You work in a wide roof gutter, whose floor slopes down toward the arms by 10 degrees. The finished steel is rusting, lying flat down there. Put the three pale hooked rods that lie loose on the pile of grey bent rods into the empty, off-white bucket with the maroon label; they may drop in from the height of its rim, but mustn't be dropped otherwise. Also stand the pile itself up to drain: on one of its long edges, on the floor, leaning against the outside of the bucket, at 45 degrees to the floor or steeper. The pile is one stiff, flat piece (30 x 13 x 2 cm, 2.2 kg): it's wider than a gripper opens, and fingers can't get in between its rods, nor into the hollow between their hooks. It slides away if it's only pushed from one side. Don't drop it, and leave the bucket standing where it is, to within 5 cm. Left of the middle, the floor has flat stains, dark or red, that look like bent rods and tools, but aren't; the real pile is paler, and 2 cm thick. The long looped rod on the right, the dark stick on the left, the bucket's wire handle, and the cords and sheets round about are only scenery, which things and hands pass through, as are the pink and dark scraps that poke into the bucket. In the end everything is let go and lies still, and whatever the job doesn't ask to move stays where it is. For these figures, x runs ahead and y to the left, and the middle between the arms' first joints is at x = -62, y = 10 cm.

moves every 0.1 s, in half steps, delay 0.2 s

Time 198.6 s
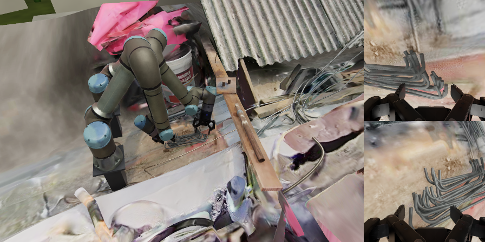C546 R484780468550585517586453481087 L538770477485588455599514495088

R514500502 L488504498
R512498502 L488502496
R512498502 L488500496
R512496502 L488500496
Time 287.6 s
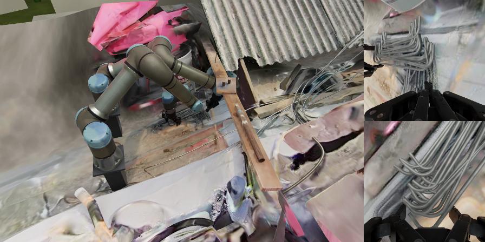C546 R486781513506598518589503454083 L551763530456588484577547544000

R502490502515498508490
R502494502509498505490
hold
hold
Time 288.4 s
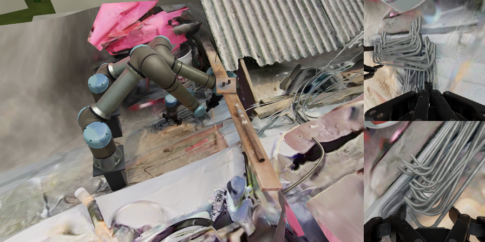C546 R487779514500596528589512456082 L551763530456588484577547544000

R498500500500500500460
R499498496500500502460
R499496496500500502460
R497498495500500502460
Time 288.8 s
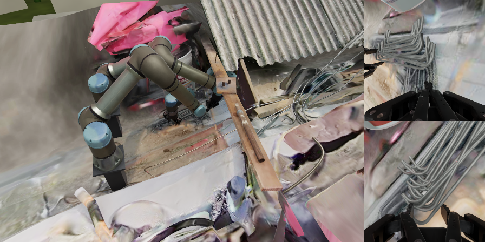C546 R487778513501596528589512456055 L551763530456588484577547544000

R499496492500500500460
R496500497500500500462
R499496492500500500462
R495500493500500502472
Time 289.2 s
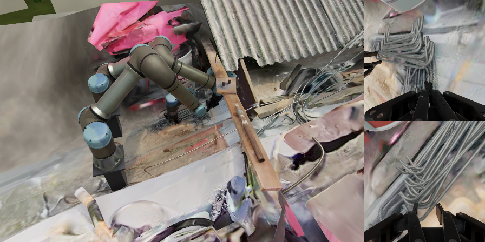C546 R488777512501596528589512456028 L551763530456588484577547544000

R497494492498500502474
R495500493498500502484
R499498494498500500495
R499500494
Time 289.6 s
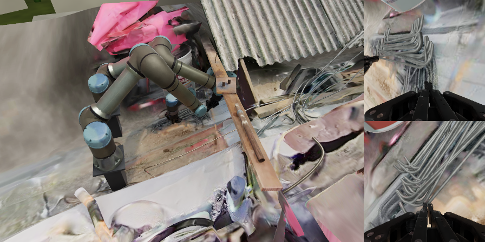C546 R489776511501596528589512455000 L551763530456588484577547544000

R499500496
hold
hold
hold
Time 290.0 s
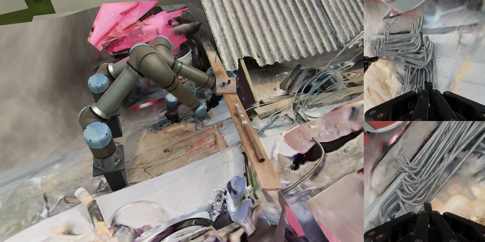C546 R489776511501596527589512455000 L551763530456588484577547544000

hold
R505498491504502501500 L493494493497502495500
R513498482506506499500 L486488486495504491500
R513496482506506497500 L486484484495504489500
R512496484506506497500 L486482484495502489500
R510496483506506497500 L482484485495502489500
R513496480506506497500 L476482485495504489500
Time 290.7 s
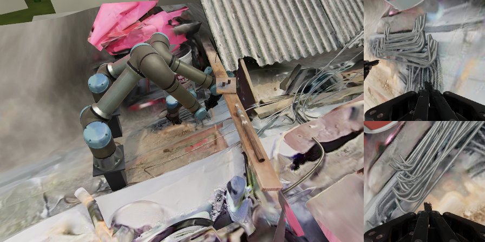C546 R490775508503595530587512453000 L548762528460590482580544541000

R513496480506506497500 L478482485495504489500
R513494480506506497500 L478482485495504489500
R513494478508508497500 L478482483495504489500
R513494480506508497500 L476480483495504489500
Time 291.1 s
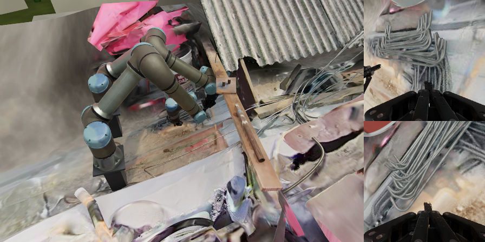C546 R493775504506594534586513450000 L544760525464591481583540539000

R513494480506508497500 L476482485495504489500
R511494479506506497500 L475484488495504491500
R509494479507506495500 L475486488497504492500
R509494479507506495500 L473484488497502492500
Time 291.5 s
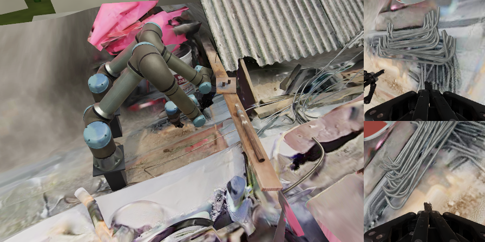C546 R495774500510592537584513447000 L539757523470593479586536536000

R509492479507508495500 L474484486497502492500
R511492477506508497500 L474484486495504491500
R511492479506508497500 L474486486495504491500
R508496487505504497500 L483488492497502494500
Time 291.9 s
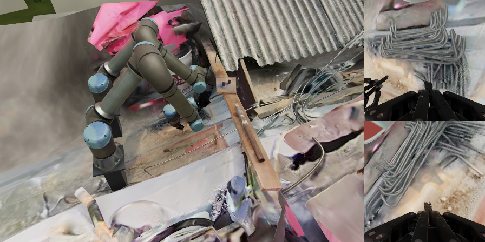C546 R497772496514590541582513444000 L534755521474594478588533534000

R506494485505504497540 L483488492499502494500
R504494482505504497540 L479488491499504494500
R507490477507506495540 L471486490497504492500
R507492479507506495540 L473488490497502492500
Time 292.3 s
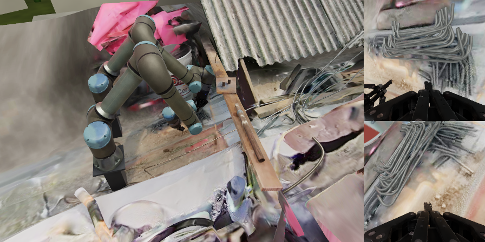C546 R498772493517589543580513441006 L530753519477594476590530531000

R507490479507508495540 L473488490495502491500
R507492479507508495540 L471486490497504492500
R507490479507508495535 L471486490497504492500
R504494484505504497522 L481490493499502494500
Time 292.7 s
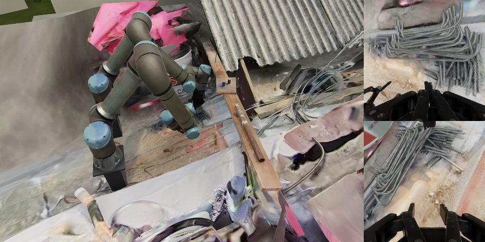C546 R499770489522586546578513438058 L525752517481595475592526529000

R501496494502502498509 L483490494499502496500
L478488495499504496500
L473484492497504494500
L473484492497504492500
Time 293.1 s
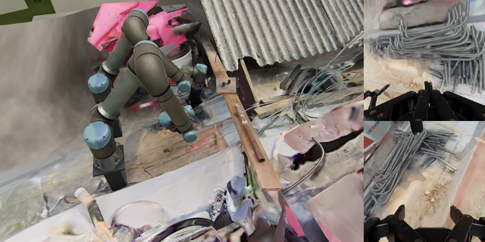C546 R500769486525585547576513437087 L520750516484595474593523527000

L473484492497504492500
L471484494499504492500
L473484492499504492500
L483488494
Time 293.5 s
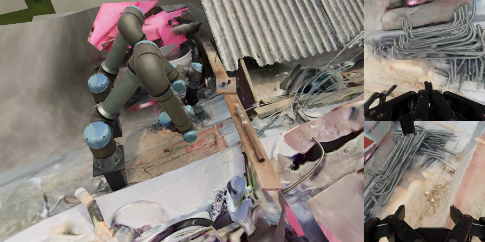C546 R500769486525584547576513437087 L514748515488596473595519524000

L490482501501504494540
L493476505505504495540
L491468507507506493540
L493468505507506493539
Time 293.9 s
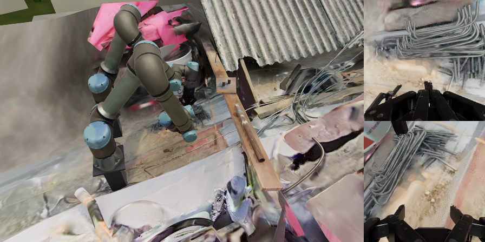C546 R500769487525584547576513437087 L511745515491596474596515522013

L491466507505506493526
L491466507505506493513
L491466507507506493500
L495468507507506495500
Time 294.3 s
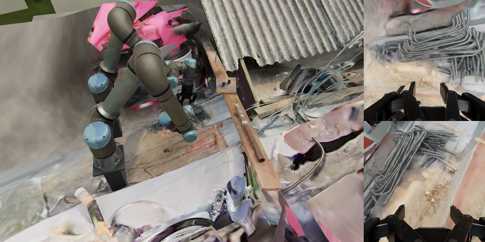C546 R500769487525584547576513437087 L510740516494597478597511520052

L497468508509504495500
L499468510507504495500
L499466508509504493500
L499466510507506495500
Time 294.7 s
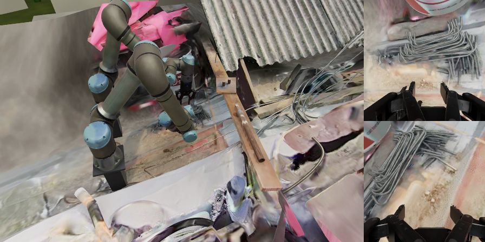C546 R500769487525584547576513437087 L509734517496598483598507517053

L499466510509506495500
L499466510507506495500
L501474506505504495500
L497476506505504497500
